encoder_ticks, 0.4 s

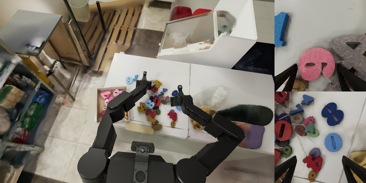R joints -66 49 77 -106 -74 -47 69, 476 -243 131, 33 5 -94, 16 -99 0, 85. L joints 65 4 -78 34 74 35 -48, 658 9 17, 45 -1 -89, -4 -100 -1, 76. Camera 6 22 1140, 46 3 -89, 8 -100 1
1300,2602,2925,838,1202,1517,2830,85,2792,2092,1155,2433,2894,2452,1507,76

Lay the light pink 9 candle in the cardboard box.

1300,2602,2925,838,1202,1517,2830,86,2791,2095,1156,2427,2895,2450,1507,58
